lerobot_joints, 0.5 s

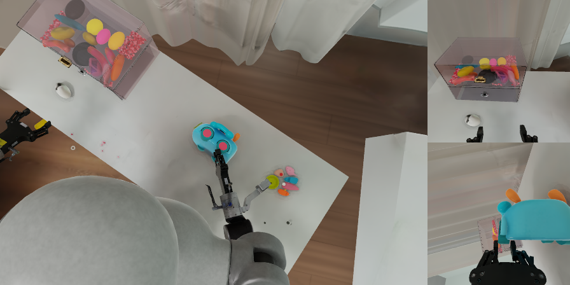R joints -55 17 -14 -110 99 3 27, 234 -126 138, 92 36 -18, -23 12 -96, 23. L joints 52 26 -56 -119 -25 25 -58, 265 427 256, 75 -32 -57, -40 -92 0, 69. Camera 167 -120 1123, 11 1 -99, 12 -99 0
{"right_j1.pos": -55.0, "right_j2.pos": 17.4, "right_j3.pos": -13.5, "right_j4.pos": -110.1, "right_j5.pos": 99.4, "right_j6.pos": 2.7, "right_j7.pos": 27.2, "right_grip.pos": 33, "left_j1.pos": 52.1, "left_j2.pos": 25.6, "left_j3.pos": -56.0, "left_j4.pos": -118.8, "left_j5.pos": -24.9, "left_j6.pos": 24.9, "left_j7.pos": -57.7, "left_grip.pos": 100}

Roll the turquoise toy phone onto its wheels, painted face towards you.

{"right_j1.pos": -54.3, "right_j2.pos": 16.9, "right_j3.pos": -14.0, "right_j4.pos": -109.1, "right_j5.pos": 99.2, "right_j6.pos": 2.7, "right_j7.pos": 27.6, "right_grip.pos": 58, "left_j1.pos": 52.1, "left_j2.pos": 25.6, "left_j3.pos": -56.0, "left_j4.pos": -118.8, "left_j5.pos": -24.9, "left_j6.pos": 24.9, "left_j7.pos": -57.7, "left_grip.pos": 100}
